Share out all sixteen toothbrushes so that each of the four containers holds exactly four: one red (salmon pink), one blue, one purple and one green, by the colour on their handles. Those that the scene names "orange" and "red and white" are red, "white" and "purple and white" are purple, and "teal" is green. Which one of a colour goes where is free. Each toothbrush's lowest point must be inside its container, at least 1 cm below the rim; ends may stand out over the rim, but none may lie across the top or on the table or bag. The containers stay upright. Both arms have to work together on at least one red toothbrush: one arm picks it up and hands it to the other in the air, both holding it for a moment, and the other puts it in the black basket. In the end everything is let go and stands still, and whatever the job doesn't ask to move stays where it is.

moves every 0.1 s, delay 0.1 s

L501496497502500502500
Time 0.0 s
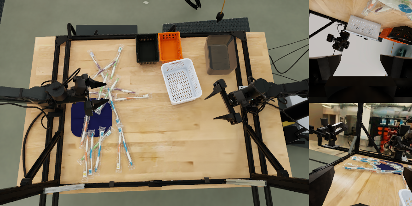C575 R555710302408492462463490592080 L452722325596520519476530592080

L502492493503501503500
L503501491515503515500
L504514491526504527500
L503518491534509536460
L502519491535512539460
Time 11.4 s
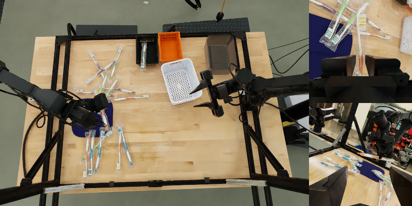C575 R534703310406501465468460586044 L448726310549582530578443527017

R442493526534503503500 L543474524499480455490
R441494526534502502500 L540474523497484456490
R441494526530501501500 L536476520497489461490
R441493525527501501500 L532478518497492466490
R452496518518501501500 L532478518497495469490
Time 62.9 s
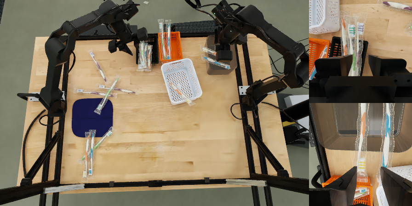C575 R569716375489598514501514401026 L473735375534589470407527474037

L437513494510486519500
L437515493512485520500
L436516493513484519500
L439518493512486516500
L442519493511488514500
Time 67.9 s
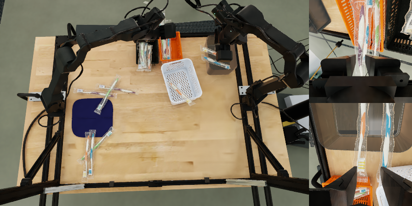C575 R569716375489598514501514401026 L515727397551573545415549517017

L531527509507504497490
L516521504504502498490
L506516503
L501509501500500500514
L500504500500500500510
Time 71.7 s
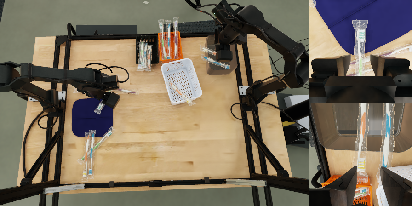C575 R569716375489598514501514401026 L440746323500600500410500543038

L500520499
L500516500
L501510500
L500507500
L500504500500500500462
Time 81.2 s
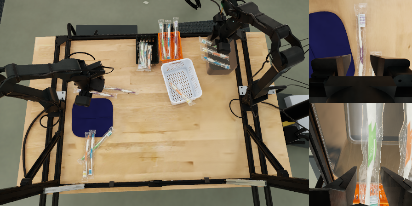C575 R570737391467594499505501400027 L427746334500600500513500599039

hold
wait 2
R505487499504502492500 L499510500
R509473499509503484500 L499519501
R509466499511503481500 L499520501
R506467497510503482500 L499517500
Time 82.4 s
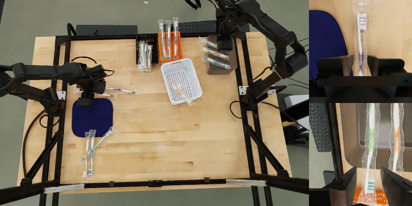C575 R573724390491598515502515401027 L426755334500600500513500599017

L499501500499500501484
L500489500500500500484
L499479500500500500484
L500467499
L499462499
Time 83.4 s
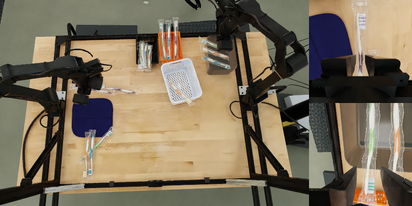C575 R573724390491598515502515401027 L426742334500600500513500599017

L513491502500499499490
L527483503
L545475506501497495490
L556472508501496493490
L561470508501495491490
L561471508501495491490
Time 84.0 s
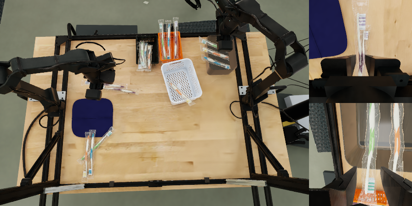C575 R573724390491598515502515401027 L448730339508600502508497600017

L562471508501494490490
L562471508501494489490
L563474508501493489490
L563477509501494489490
L564481510500493488490
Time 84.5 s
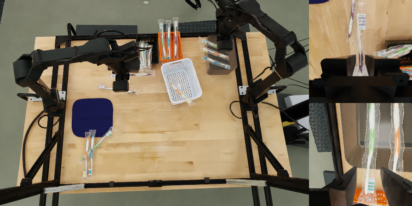C575 R573724390491598515502515401027 L476719343524597506497495600017

L565482510500493488490
L567486509500493488490
L567488509500494487490
L567491509501495482490
L568493510502495476490
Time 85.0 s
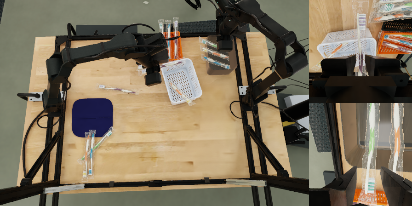C575 R573724390491598515502515401027 L509712350544589511485495599017

L564504509501495477490
L559516507500496481490
L543536506499496490490
L530548504497497497490
L514548502497498503490
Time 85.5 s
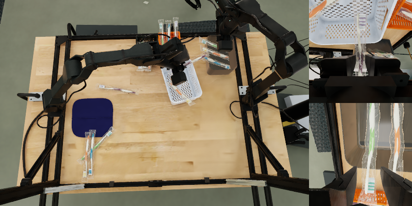C575 R573724390491598515502515401027 L537725355566573517476500597017

L506542501497498505490
L501528501498499506490
L500518500498500506490
L500509500499500504514
L500504501500500501510
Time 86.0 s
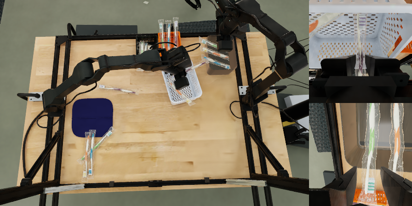C575 R573724390491598515502515401027 L538738355559579515474501596018

L501501499500500500508
hold
hold
hold
hold
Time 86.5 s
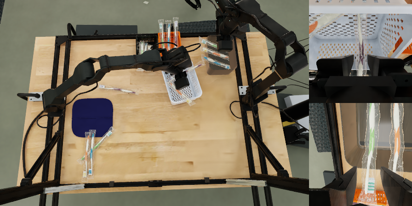C575 R573724390491598515502515401027 L538739355559579515474501596027

hold
L487488497500501502500
L475475495501502504500
L455470491501505509513
L441472489502507514513
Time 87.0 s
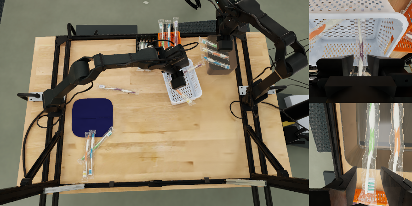C575 R573724390491598515502515401027 L532732353556582514475500597029

L431482486502509518508
L429489486502510519500
L428500487501511520500
L428508487500512520500
L429519486499512520500
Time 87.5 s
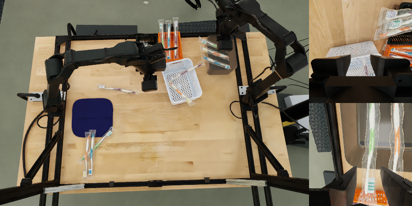C575 R573724390491598515502515401027 L495726344527596507496494600039

L431525487499511519500
L437534488498511517500
L442540489498510515500
L463540493498506510500
L482537497499503505500
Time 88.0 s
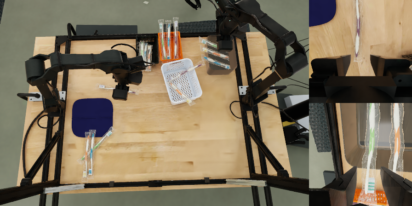C575 R573724390491598515502515401027 L467739338502600500513499599039

L496520499
L498508499
hold
hold
hold
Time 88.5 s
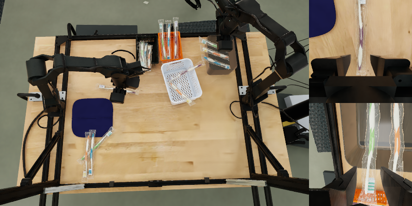C575 R573724390491598515502515401027 L464747337500600500515500599039

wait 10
L499508501
L498518502
L499521502
L500517501
L500511500
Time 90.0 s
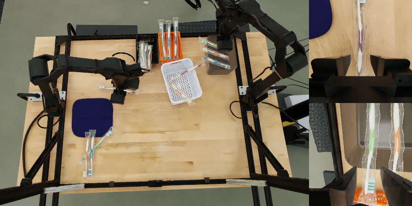C575 R573724390491598515502515401027 L464753338500600500515500599039

L500507499
L500504500500500501461
L501502500500500501461
L500501500500500500474
L500500500500500500484
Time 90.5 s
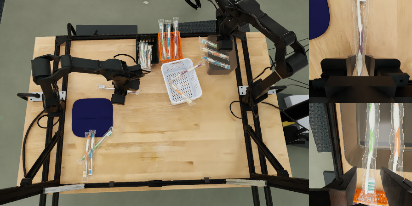C575 R573724390491598515502515401027 L464755338499600500515500599017

L500489500500500500484
L500478500500500500484
L501466500
L499462500
L500476500
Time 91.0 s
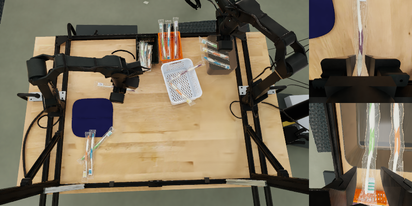C575 R573724390491598515502515401027 L464746338499600500515500599017

L500492500
hold
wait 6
R487495493498497503500 L504486501
R472488487498493506500 L507472503
R455481479495482518512 L521457506
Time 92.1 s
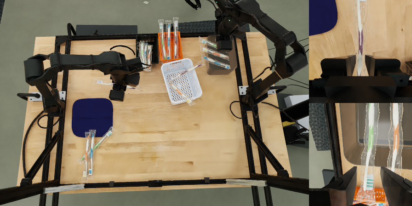C575 R568721388487598513506514401027 L466736338500600500515500599017

R446478474492474527512 L532451509
R442475472493468536508 L540452512509498482490
R443475473496468539500 L540457512518495466490
R444475474500470543500 L539463512522494457490
R444474472503472545500 L536465512521494455490
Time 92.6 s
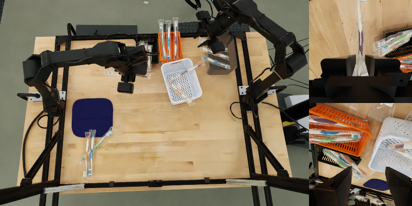C575 R544711375440579487542517411038 L482717343527595516508481598017

R445475473505478542500 L531469511520495455490
R447476474506483538500 L529470511520495456490
R457482479505490526500 L528472510518496459490
R467489484503495514500 L527474510516497462490
R483496492501499505500 L529476512514498465490
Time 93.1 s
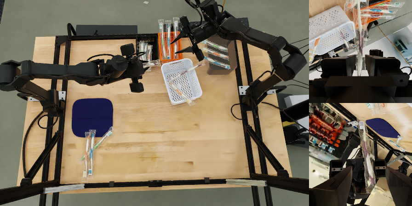C575 R517700362411532467546551427038 L498701350580535549471451582017

R494501497 L531479513514499467490
L530485514510500478490
L528492515505500490490
L517496510501500497490
L506499503
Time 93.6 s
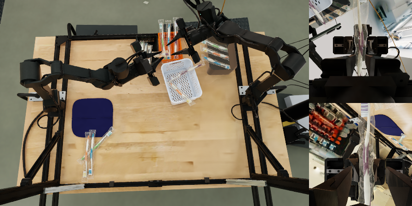C575 R516700361411531467545551427038 L511696357585501553455450574017

hold
hold
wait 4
R489502497
R479506493
R479505493
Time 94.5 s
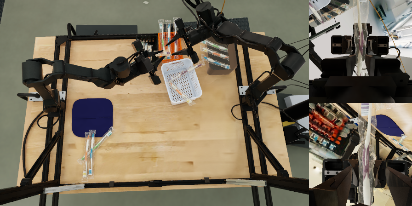C575 R513701360411531467545552427038 L511695357585500552455451574017

R484503496
R490502498
R494502498
R497502500500500500462
R498501500500500500462
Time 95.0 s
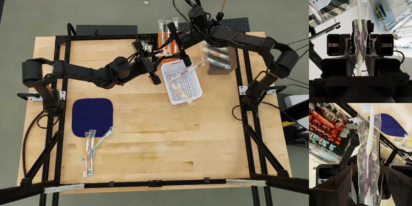C575 R507702358411531467545551427032 L511695357585501552455451574017

R499500500500500500474
R499500500500500500483
R500500500500500500483
R500500499500500500483
hold
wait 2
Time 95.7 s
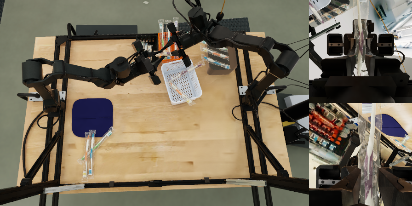C575 R507703358411531467545552427017 L511695357585501552455451574017

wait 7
L500500499500500500523
L500501499500500500523
L500500501500500500519
hold
hold
hold
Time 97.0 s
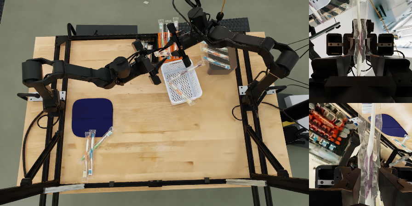C575 R507703357411531467545552427017 L511695357585500552455451574038

hold
R515495505499501496490 L486504491500500505500
R530491510497503493490 L472506484501501509500
R548487515493508483490 L457516472503504520500
R558486517490513475490 L450525466504507529500
R566490515487519468490 L447532462505511536500
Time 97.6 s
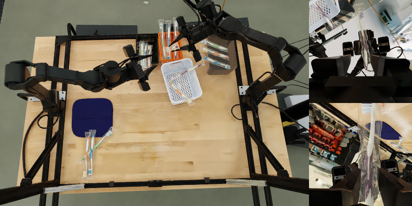C575 R524698364417548472547534419017 L497700346585521548473440575038

R568495513488523466490 L448534462504515539500
R568506509489526467490 L448535462504520540494
R567515507491528469490 L448534461503525539494
R557534505495526475490 L448534460500530537495
R549546504497523480490 L448533460498533536500
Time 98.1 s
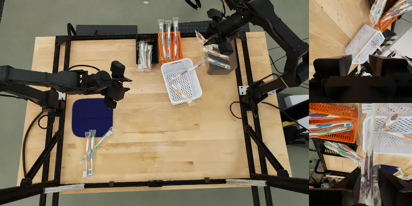C575 R554702370443582492520504402017 L475715328569569524535440572033

R538558502498512489490 L447533460495535532500
R530561502500504496490 L447532460492537529500
R522554501 L447532460488537524500
R516543500 L448531460486535520500
R510528500 L448533460485532516500
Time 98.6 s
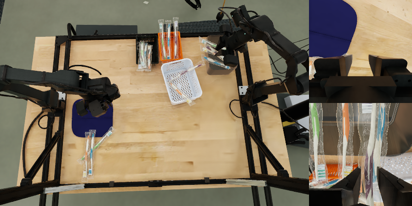C575 R571728371454589499504501400018 L450731307527594479591482536032

R506518500 L450533460485529513500
R503509500500500501514 L462530468489520508500
R501505499499500501509 L474526476493511504500
R499501500500500500507 L489514488497504501500
L497504496
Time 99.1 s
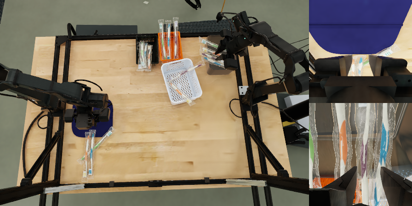C575 R573735371454589499504501400026 L432745290501589455600500503032

hold
hold
hold
hold
hold
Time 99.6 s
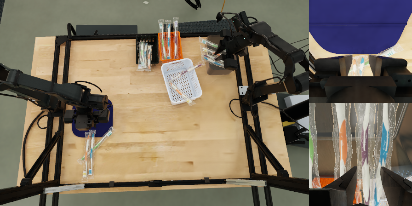C575 R573735371454589499505502400026 L431746289501589455600501503032

R506492499500501495523 L500509495
R511483500502504491523 L500517491
R517479502505510479515 L500518491
R520481503508514469500 L500515493
R521482505507512475500 L499510496
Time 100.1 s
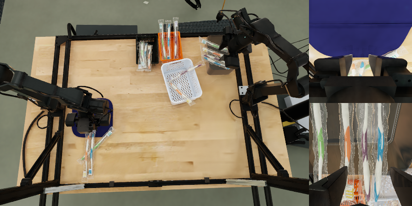C575 R578729372472596507497506400049 L431751286501589455600500502032

R520483505505507486500 L499506497
R511490503502502495500 L500502493
R504497501 L499502488
L499501488
L500500490
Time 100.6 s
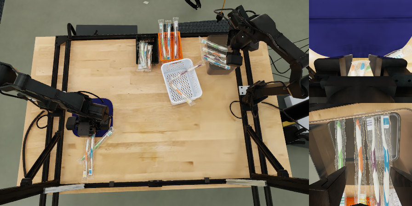C575 R584724374492598515490514402049 L431754282501589455600500502032

L499500495500500501468
L500500497500500501468
L501500499500500500481
L500500500500500500484
L499489500500500500484
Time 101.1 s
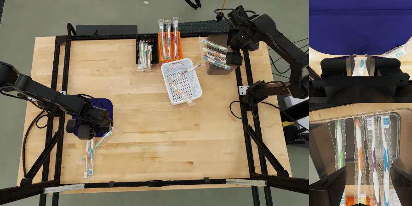C575 R584724374492598515490514402049 L432754280500589455600501502018

L499479500500500500484
L500466500
L499461501
L500475500
L500492499
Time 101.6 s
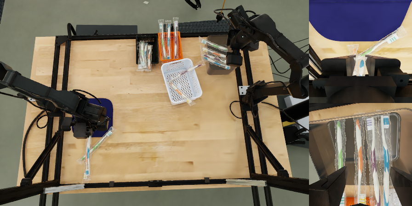C575 R584724374492598515490514402049 L431740280500589455600501502018

hold
hold
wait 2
L512492509502498501490
L525485518504496501490
L540479530509492501490
